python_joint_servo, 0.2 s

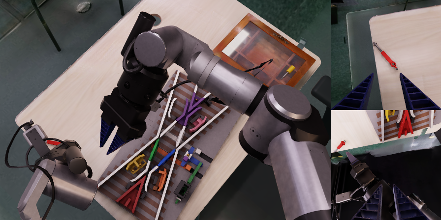R joints -68 -38 43 -59 -109 86 15, 404 -30 221, -26 63 -73, -96 -25 12, 24. L joints -46 22 -44 -84 10 78 26, 506 101 71, 58 9 -81, 15 -99 1, 52. Camera 169 -56 1024, 29 -16 -94, -48 -88 0
right.servo_j([-1.188, -0.668, 0.743, -1.029, -1.899, 1.504, 0.266])
right.gripper.move(0.024)
left.servo_j([-0.796, 0.389, -0.768, -1.465, 0.171, 1.355, 0.447])
left.gripper.move(0.052)

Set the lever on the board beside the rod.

right.servo_j([-1.193, -0.666, 0.741, -1.027, -1.901, 1.508, 0.264])
right.gripper.move(0.025)
left.servo_j([-0.813, 0.354, -0.770, -1.369, 0.139, 1.311, 0.420])
left.gripper.move(0.054)
